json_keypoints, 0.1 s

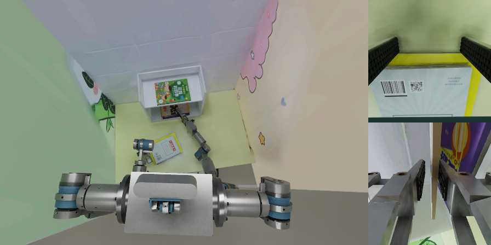R 569 26 66, 79 56 -24, -27 -4 -96, 17. L 250 231 4, -1 0 -100, 90 44 -1, 81. Camera 55 -48 1349, 32 2 -95, 4 -100 -1
{"right": {"points": [473.8, -41.4, 94.9, 573.6, 26.8, 83.5, 563.8, 25.4, 48.1]}, "left": {"points": [251.7, 231.1, 124.1, 295.8, 253.2, 3.5, 204.8, 209.0, 4.6]}}

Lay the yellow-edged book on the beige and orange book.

{"right": {"points": [478.8, -39.3, 105.5, 578.2, 28.8, 84.8, 560.4, 26.3, 42.5]}, "left": {"points": [261.8, 210.8, 124.2, 306.4, 230.6, 3.6, 214.4, 190.9, 4.7]}}
